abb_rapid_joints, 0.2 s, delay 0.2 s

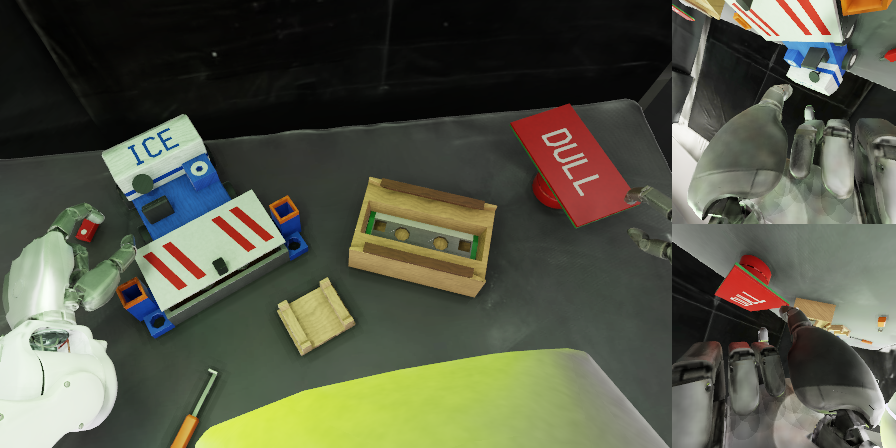R joints -23 -73 90 89 -123 -41 17, 428 -414 137, 64 22 -74, -73 -14 -67, 36, tips -49 -71 200, -46 -116 199, -25 -78 96, -5 -80 91, 14 -87 81. L joints 98 -69 -43 109 -69 -58 -29, 503 280 164, 67 -41 -63, 65 73 21, 37, tips -49 72 197, -47 117 197, -26 76 99, -5 79 94, 13 84 83. Camera 167 43 784, 44 -7 -90, -16 -99 0
T_ROB_R: MoveAbsJ [-23.0,-72.8,90.2,89.3,-123.3,-41.2,16.7], vmax, fine, tool0;
T_ROB_R: g_MoveTo 35.9;
T_ROB_R: Set_thumb [-49.4,-71.2,199.8];
T_ROB_R: Set_index [-46.4,-116.2,199.3];
T_ROB_R: Set_middle [-24.8,-77.7,96.2];
T_ROB_R: Set_ring [-4.6,-80.4,90.6];
T_ROB_R: Set_little [13.6,-87.0,81.5];
T_ROB_L: MoveAbsJ [98.0,-69.2,-43.3,109.0,-68.9,-58.0,-28.9], vmax, fine, tool0;
T_ROB_L: g_MoveTo 37.3;
T_ROB_L: Set_thumb [-48.6,71.9,196.9];
T_ROB_L: Set_index [-47.4,117.5,197.0];
T_ROB_L: Set_middle [-26.3,76.5,98.7];
T_ROB_L: Set_ring [-5.3,79.0,93.8];
T_ROB_L: Set_little [13.4,84.4,83.3];

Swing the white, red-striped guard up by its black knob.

T_ROB_R: g_MoveTo 38.2;
T_ROB_R: Set_thumb [-49.1,-71.8,199.6];
T_ROB_R: Set_index [-46.1,-115.4,199.1];
T_ROB_L: MoveAbsJ [82.9,-66.5,-28.8,108.2,-83.2,-52.1,-30.0], vmax, fine, tool0;
T_ROB_L: g_MoveTo 39.5;
T_ROB_L: Set_thumb [-48.6,72.0,196.9];
T_ROB_L: Set_index [-47.2,116.9,196.9];
T_ROB_L: Set_ring [-5.2,79.0,93.8];
